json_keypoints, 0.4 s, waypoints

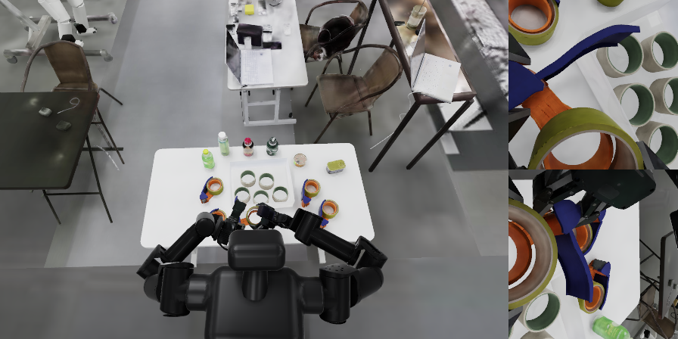R 382 24 168, 32 75 -58, 95 -28 16, 90. L 350 102 136, 45 -12 -89, -39 -92 -7, 44. Camera -100 -17 1474, 49 3 -87, 3 -100 -2
{"right": {"points": [343.5, -66.0, 237.4, 329.8, 39.1, 158.8, 434.0, 8.3, 176.5]}, "left": {"points": [296.1, 116.4, 242.6, 337.3, 72.4, 134.1, 361.8, 131.0, 138.3]}}

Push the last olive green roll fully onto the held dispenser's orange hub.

{"right": {"points": [346.0, -59.0, 234.9, 350.8, 34.9, 152.7, 416.3, 15.9, 163.9]}, "left": {"points": [296.1, 117.4, 242.9, 345.5, 91.9, 136.1, 353.3, 110.2, 137.2]}}
